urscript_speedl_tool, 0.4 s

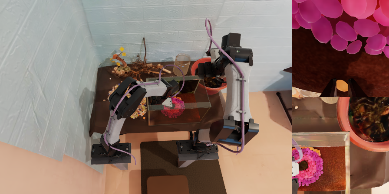R 286 608 479, -2 90 44, 100 0 5, 90. L 27 877 455, -24 95 18, 3 19 -98, 11. Camera 917, -2 86 50, 100 2 0

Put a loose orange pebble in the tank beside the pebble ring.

speedl(in_tool([0.000, 0.000, 0.000, 0.00, 0.00, 0.00]), a=5) # right
rq_move(0) # right
speedl(in_tool([-0.002, -0.002, -0.046, 0.00, 0.00, 0.01]), a=5) # left
rq_move(255) # left
